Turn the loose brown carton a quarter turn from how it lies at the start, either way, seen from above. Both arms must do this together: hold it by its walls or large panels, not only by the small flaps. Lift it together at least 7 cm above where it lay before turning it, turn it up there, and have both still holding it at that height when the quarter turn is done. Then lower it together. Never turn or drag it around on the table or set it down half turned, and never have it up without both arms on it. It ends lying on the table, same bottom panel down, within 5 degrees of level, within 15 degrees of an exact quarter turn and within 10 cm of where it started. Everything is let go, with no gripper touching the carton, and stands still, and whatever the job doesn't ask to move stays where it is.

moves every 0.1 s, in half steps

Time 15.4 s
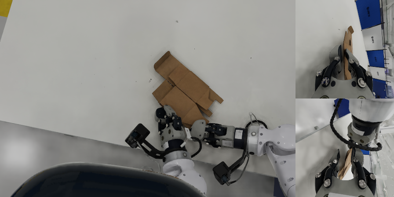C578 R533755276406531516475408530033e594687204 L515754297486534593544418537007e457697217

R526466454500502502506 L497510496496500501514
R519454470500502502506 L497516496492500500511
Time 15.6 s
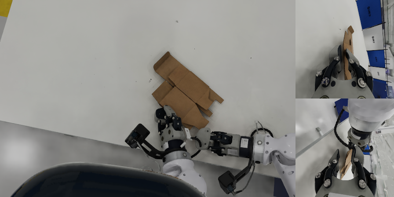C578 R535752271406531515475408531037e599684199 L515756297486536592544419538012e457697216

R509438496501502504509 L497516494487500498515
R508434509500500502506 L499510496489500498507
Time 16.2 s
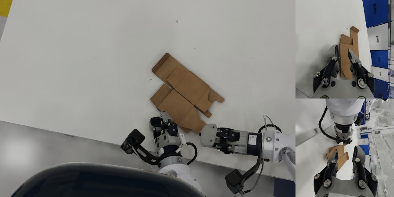C578 R536740272406531515475408531043e604679196 L512757291486542590543421543023e451700213

R501490508 L483452475500500500511e462516460
R501490508 L477424478500500500511e454516452
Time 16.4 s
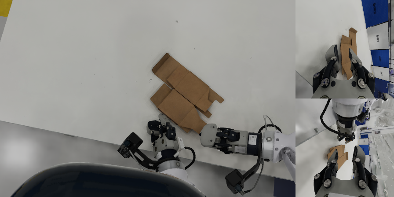C578 R536739272406531515475408531043e604679196 L510752289486542590545422543030e447701209

R501492508 L475420486501498496517
R501492508e505494503 L485456495501498496512e473506487
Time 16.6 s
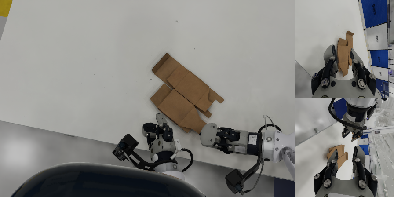C578 R536739272406530515475408531043e604679196 L508746287486542590544421544040e443702206

R501494506 L487458498502500498507
L491470498
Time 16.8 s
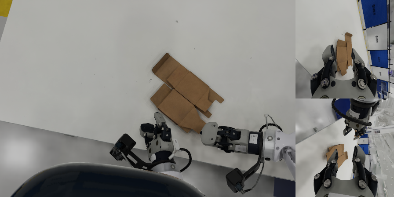C578 R537739273406530516475408531043e605678197 L506743287486542590544421543043e442703205

L500482498
L502496500
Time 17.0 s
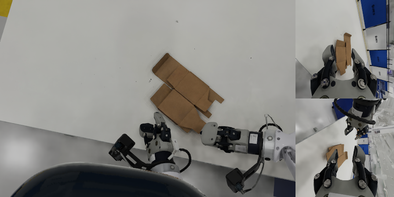C578 R536739273406530516475408531043e605678197 L506742287486542590544421543043e441703205

hold
L502496500
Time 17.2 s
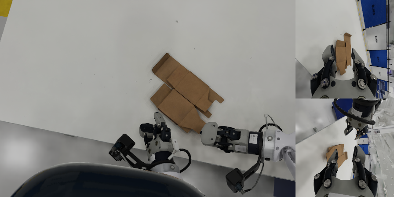C578 R536738273406530516476408531043e605678197 L506742287486542590544421543043e441703205

hold
hold
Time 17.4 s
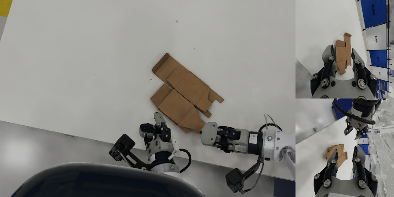C578 R536738273406530516476408531043e605678197 L506741287486542590544421543043e441703205

hold
hold
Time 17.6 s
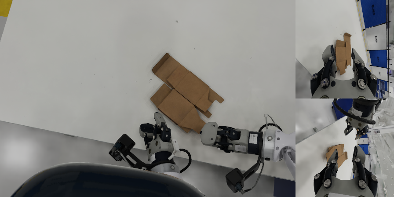C578 R536738273406530516476408531043e605678197 L506741287487542590544421543043e441703205

hold
hold
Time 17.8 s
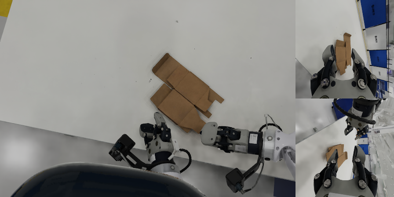C578 R536738273406530516476408531043e605678197 L506741287487542590544421543043e441703205

hold
hold
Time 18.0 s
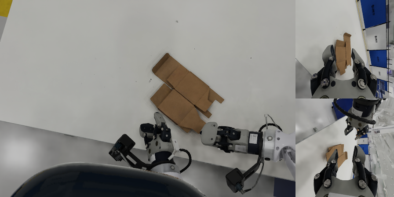C578 R536738273406530516476408531043e605678197 L506741287487542590544421543043e441703205

done
